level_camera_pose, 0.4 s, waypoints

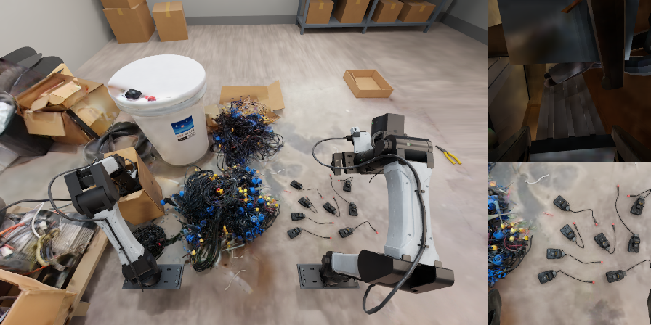R 340 511 387, 1 87 49, 100 -1 1, 98. L -528 833 467, 9 100 0, 92 -9 38, 54. Camera 1025, -1 78 62, 100 1 0
R585628347501587549600499501098 L368708367509600500592491538054

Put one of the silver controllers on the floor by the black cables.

L367707367509600501592492538049
